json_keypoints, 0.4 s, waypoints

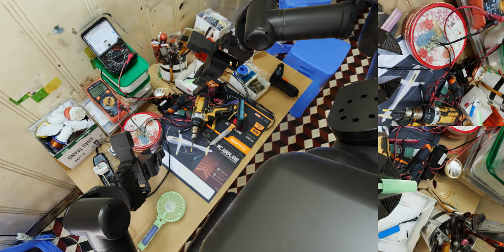R 433 -384 140, 43 19 -88, 42 -91 0, 20. L 386 -78 121, 27 -58 -77, -65 -70 30, 32. Camera 160 28 856, 24 -31 -92, -80 -60 0
{"right": {"points": [382.1, -407.2, 246.3, 425.1, -365.8, 140.3, 441.9, -402.4, 140.4]}, "left": {"points": [353.3, -7.8, 212.6, 369.5, -95.9, 128.6, 403.1, -59.4, 112.9]}}

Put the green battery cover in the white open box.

{"right": {"points": [415.4, -457.0, 227.7, 471.4, -445.8, 121.7, 471.8, -465.8, 121.7]}, "left": {"points": [354.9, -5.1, 191.8, 389.9, -79.9, 100.1, 402.8, -28.2, 80.5]}}
